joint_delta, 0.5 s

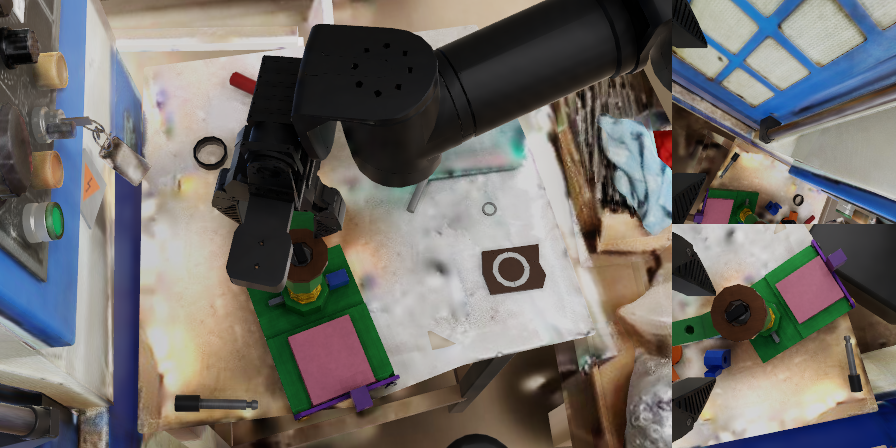R joints -108 -51 106 -118 -10 33 81, 447 -160 206, 6 -3 -100, 82 57 3, 77. L joints 136 39 -172 -118 -164 69 48, 265 234 528, 54 -9 -84, -16 -99 0, 108. Camera 169 35 1039, 26 -26 -93, -71 -71 0

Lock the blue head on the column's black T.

R537510515615612209474479
